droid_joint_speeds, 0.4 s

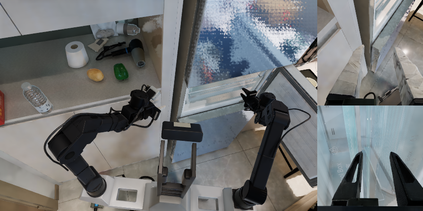R joints -17 146 -67 -62 34 78, 565 -403 203, 91 31 -26, -24 -11 -96, 36. L joints -39 89 -47 -17 3 1, 312 70 386, 68 -54 -50, -62 -78 0, 39. Camera -172 42 1098, 56 4 -83, 8 -100 1

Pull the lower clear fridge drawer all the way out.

[0.10, 0.23, -0.39, 0.02, -0.07, 0.14, 0.64, 0.00, 0.00, 0.00, 0.00, 0.00, 0.00, 0.60]
